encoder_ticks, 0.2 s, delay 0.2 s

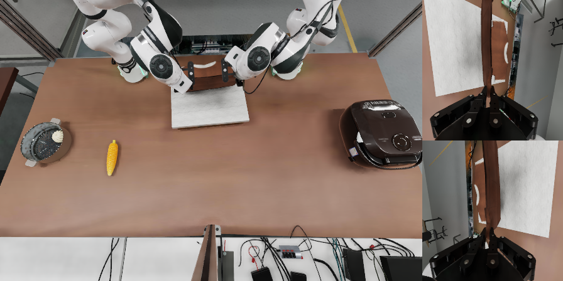R joints 39 4 4 -109 18 87 -55, 271 -153 307, -54 -4 -84, 84 6 -54, 12. L joints -38 -1 -7 -116 -24 94 46, 248 135 314, -53 -8 -84, -84 -9 54, 12. Camera 853 20 1052, -33 -1 -94, 0 100 -1
2489,2096,2089,812,2258,3035,1425,12,1620,2035,1974,726,1774,3115,2576,12

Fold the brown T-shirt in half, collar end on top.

2453,2277,2076,969,2276,2950,1373,0,1653,2207,1993,851,1753,3048,2640,0
